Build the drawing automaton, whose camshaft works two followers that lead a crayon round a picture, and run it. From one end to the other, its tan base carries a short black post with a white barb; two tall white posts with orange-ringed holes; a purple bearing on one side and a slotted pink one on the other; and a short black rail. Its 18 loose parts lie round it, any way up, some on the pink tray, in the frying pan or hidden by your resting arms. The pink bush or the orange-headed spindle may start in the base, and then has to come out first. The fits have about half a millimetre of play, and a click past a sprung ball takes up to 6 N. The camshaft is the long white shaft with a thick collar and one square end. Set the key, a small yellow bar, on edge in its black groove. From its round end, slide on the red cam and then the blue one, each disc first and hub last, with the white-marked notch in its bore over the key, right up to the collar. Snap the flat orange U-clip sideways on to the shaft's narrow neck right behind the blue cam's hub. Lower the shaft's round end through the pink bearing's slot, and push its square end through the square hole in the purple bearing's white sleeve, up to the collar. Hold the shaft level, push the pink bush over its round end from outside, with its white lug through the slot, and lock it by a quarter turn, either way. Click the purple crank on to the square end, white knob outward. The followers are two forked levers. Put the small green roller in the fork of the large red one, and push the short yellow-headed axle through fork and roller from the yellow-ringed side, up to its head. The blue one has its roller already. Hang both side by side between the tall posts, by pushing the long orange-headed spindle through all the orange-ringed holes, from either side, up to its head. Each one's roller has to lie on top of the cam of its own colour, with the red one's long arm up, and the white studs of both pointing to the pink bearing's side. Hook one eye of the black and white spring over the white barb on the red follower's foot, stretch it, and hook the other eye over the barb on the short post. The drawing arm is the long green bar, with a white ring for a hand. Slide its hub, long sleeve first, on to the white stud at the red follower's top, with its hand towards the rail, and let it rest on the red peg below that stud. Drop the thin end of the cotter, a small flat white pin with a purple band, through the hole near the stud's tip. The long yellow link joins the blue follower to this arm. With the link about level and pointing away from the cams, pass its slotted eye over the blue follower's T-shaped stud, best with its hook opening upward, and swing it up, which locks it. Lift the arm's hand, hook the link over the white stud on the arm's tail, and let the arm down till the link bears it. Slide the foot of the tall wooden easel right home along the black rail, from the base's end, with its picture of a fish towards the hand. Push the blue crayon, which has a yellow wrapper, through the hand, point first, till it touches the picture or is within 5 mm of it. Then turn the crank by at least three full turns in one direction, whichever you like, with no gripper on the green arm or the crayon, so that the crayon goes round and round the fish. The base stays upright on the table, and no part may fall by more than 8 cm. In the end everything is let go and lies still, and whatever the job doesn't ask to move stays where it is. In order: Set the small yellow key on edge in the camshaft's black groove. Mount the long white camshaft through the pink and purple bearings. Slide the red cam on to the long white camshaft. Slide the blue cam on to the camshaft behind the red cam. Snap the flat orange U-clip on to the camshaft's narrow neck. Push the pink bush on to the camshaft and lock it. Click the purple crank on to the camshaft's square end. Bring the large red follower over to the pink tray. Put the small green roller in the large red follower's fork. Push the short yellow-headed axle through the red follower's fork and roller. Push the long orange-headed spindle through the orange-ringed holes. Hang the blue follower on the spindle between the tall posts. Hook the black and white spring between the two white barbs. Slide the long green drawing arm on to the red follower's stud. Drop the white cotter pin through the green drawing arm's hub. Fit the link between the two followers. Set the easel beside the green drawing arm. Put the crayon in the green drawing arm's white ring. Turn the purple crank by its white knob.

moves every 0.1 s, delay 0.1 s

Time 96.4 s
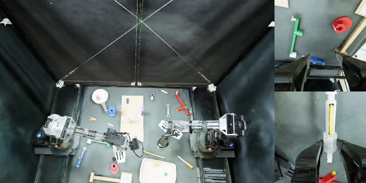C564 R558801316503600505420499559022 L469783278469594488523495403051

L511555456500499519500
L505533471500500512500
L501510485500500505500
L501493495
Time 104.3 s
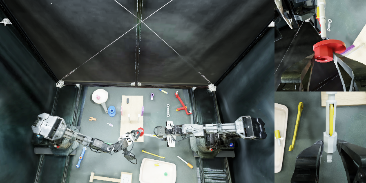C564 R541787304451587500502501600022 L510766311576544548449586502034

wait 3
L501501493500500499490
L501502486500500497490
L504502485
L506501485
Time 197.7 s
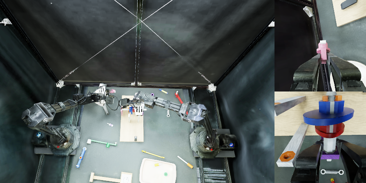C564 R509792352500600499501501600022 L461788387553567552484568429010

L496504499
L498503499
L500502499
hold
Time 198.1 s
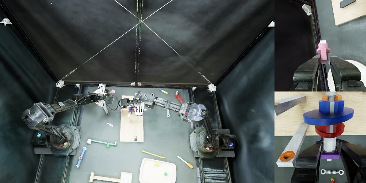C564 R509792352500600499501501600022 L460789386553568551486567427010

hold
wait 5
L510500489493501490491
L520498479485501479491
L525499465477504475491
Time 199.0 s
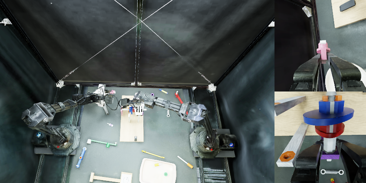C564 R509792352500600499501501600022 L462789384558566548492564423010

L523501456473506476491
L517505450470508481491
L512506448468508485491
L505508446466508491491
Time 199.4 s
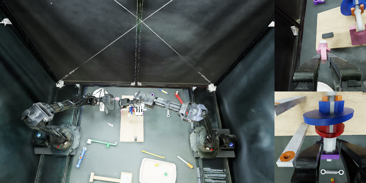C564 R509792352500600499501501600022 L469788370577559524503535406009

L500508446467508495491
L499507464479506498491
L499505482491504500491
L499503494
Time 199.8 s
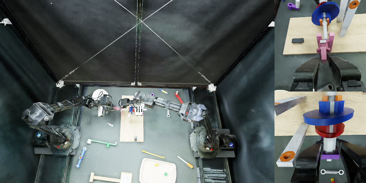C564 R509792352500600499501501600022 L470790355582557499497502400009

L499503498
L499503498
L500502499
L500502499
hold
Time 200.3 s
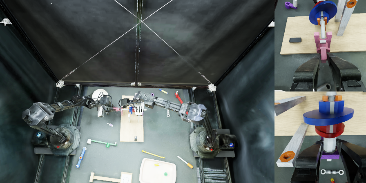C564 R509792352500600499501501600022 L469791354582557498496501400009

hold
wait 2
R500500500500501501490 L503499499500500499491
R501501500500502501490 L506498499500500498491
L507497499
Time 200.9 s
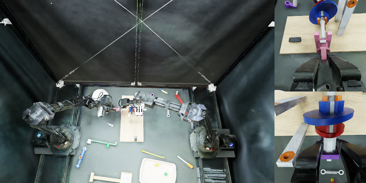C564 R509792352500600499501501600022 L470791354582557498497500400009

L506497499500501498491
L505497498
L504497499
L504497500
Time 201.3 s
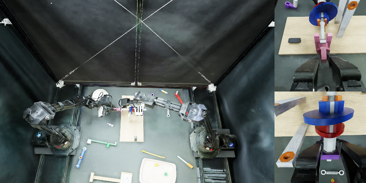C564 R509792352499600499501501600022 L470791354583556497498498400009

L504497500
L504496500
L503497500
L502497501
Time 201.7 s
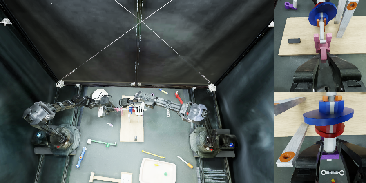C564 R509792352499600499502501600022 L471791353583556497497499400010

L502498501
hold
hold
hold
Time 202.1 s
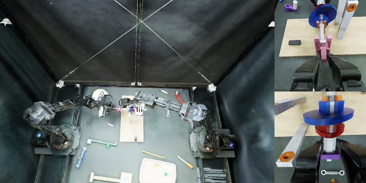C564 R509792352499600499502501600022 L471790354583555497497499400010

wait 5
L501501500
hold
L501500500501500500491
L502500500
L504500500
L505500500
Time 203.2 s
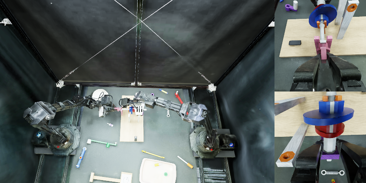C564 R509792352499600499502501600022 L472790354583556497497500400010

L505500500
L505500500
L506499500
L505499500
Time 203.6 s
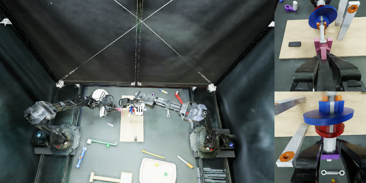C564 R509792352499600499502501600022 L473791354583556498497501400010

L504499499
L503499499
L503498499
L503498500
L502499500
L502498500
L502499500
hold
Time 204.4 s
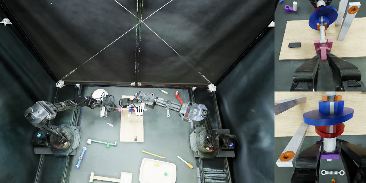C564 R509792352499600499502501600022 L474791354583556498497501400010

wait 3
L501500500
L504499499
R500500500500500500516 L503500499
R500501500500500500516 L503500499
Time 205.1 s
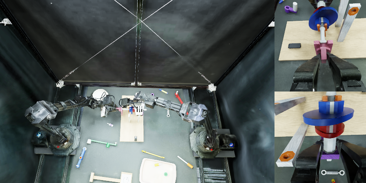C564 R509792352499600499502501600022 L475790354583556498497500400010

R500491500500500500514
R497481498
R495468497 L501500500
R495457497501498502500 L502500500
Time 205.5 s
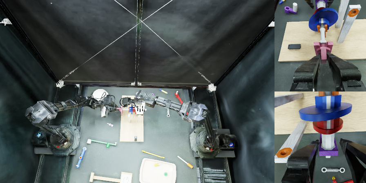C564 R511790353502600498504502600036 L475790354583555498497500400010

R494464498502498503500 L503499501
R493475498502498504500 L504500500
R492486499502498504500 L503500500
R492488498501498504500 L502500500
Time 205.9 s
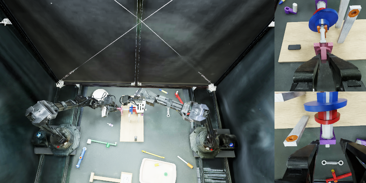C564 R512784353503600498504502600037 L476790354583556498497501400010

R492487498501498504500 L502500499
R491487498501498504500 L502500500
R493490498501498503500 L502500499
R496495498 L502500500
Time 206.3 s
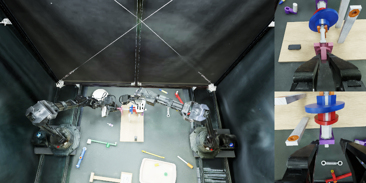C564 R511781353500600499504501600037 L476790354583556498497501400010

R497498498 L502500499
R498499497 L502500499
R499499498
hold
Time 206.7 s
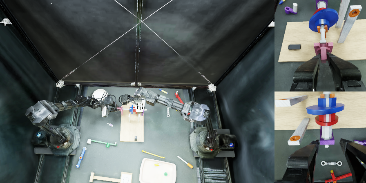C564 R510781353499600499503501600037 L476790354583556498497501400010

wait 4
L502500498
L501499498
L501500498512500501491
L500500498524500501491
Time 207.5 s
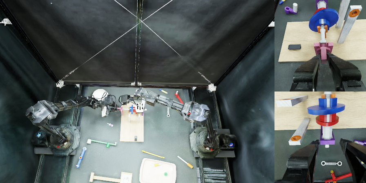C564 R510780352499600499502501600037 L476790354583556499497503400010

L499500496527499500491
L497500496523498500491
L497500496520498499491
L497501496519498499491
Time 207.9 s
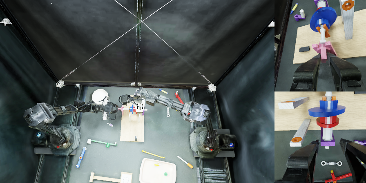C564 R510780352499600499502501600037 L477790354583554516496535406010

L497501495520498499491
L497501495521498499491
L497502495525498499491
L497502495529499498491
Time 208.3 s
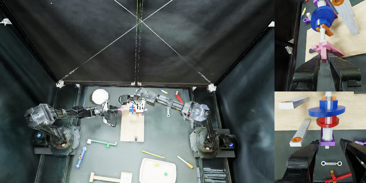C564 R510780352499600499502501600037 L477790354583546531496560420010

L497502496534499498491
L497502495537499498491
L497501496539499498491
L497501496540500499491
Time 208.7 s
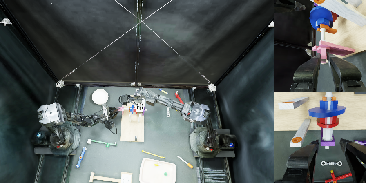C564 R510780352499600499502501600037 L477790354583527549499588453009

L497502495540500499491
L497501495539501499491
L497501495525501499491
L497500496510501500491
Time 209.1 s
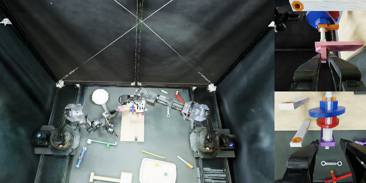C564 R510780352499600499502501600037 L477790354583500556500600500010

L497501496
L498501496
L498501495
L498501495
L498500496
L498500496
L499500497
